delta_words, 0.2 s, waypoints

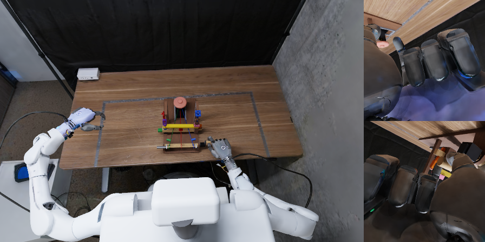R 163 1216 532, -25 72 65, -1 67 -74, 13, tips -56 -155 233, -55 -175 234, -27 -148 136, -6 -149 133, 15 -156 127. L -406 1031 560, 37 91 20, 9 -25 96, 24, tips -53 155 228, -52 187 228, -23 156 128, -5 159 123, 14 165 116. Camera 1304, 0 87 48, 100 0 0

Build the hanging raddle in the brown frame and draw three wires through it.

R left 1 down 1 near 2 tipaway 4 ccw 1 close 13t500500500i500500500m500500500 L right 0 open 2t500500500i500500500r500500500
